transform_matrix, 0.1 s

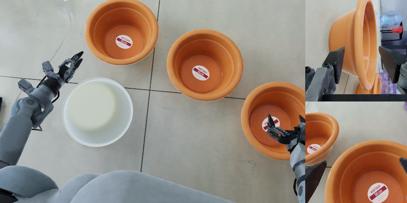R 430 -323 246, 80 24 -55, 27 -96 -2, 101. L 454 431 135, 92 -24 -30, 26 -20 94, 49. Camera 114 31 1196, 23 7 -97, 30 -95 0
right matrix: 0.533 0.271 0.801 0.430 0.129 -0.962 0.239 -0.323 0.836 -0.024 -0.548 0.246; gripper: 0.101
left matrix: 0.286 0.256 0.923 0.454 0.950 -0.204 -0.238 0.431 0.128 0.945 -0.302 0.135; gripper: 0.049

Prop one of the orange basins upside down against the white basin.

left matrix: 0.287 0.261 0.922 0.460 0.950 -0.204 -0.238 0.429 0.126 0.943 -0.306 0.132; gripper: 0.050
